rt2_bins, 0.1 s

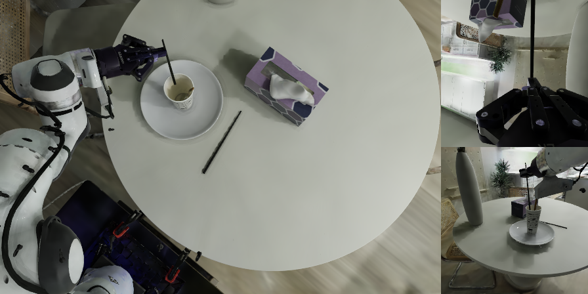R 605 244 340, 81 -51 -30, 50 86 -14, 4. Camera 380 -119 1321, 13 9 -99, 61 -79 0

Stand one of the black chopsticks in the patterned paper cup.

0 128 129 118 128 129 128 254
